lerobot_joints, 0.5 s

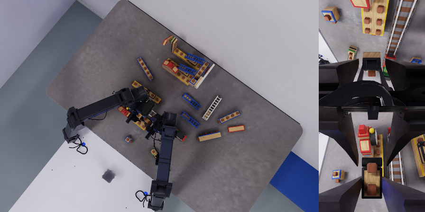R joints 28 115 98 -59 -39 127, 329 1 148, -15 65 -75, 98 2 -18, 31. L joints -29 117 107 -74 31 58, 331 38 158, -16 -51 -85, 98 1 -19, 45. Camera 296 -116 1526, 10 9 -99, 61 -79 -1
{"right_j1.pos": 27.6, "right_j2.pos": 115.0, "right_j3.pos": 98.0, "right_j4.pos": -58.6, "right_j5.pos": -38.5, "right_j6.pos": 126.6, "right_grip.pos": 36, "left_j1.pos": -28.7, "left_j2.pos": 116.6, "left_j3.pos": 107.1, "left_j4.pos": -73.6, "left_j5.pos": 30.6, "left_j6.pos": 57.6, "left_grip.pos": 52}

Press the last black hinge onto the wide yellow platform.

{"right_j1.pos": 27.6, "right_j2.pos": 115.0, "right_j3.pos": 98.0, "right_j4.pos": -58.6, "right_j5.pos": -38.4, "right_j6.pos": 126.6, "right_grip.pos": 0, "left_j1.pos": -27.9, "left_j2.pos": 116.5, "left_j3.pos": 109.3, "left_j4.pos": -76.7, "left_j5.pos": 30.3, "left_j6.pos": 58.5, "left_grip.pos": 52}
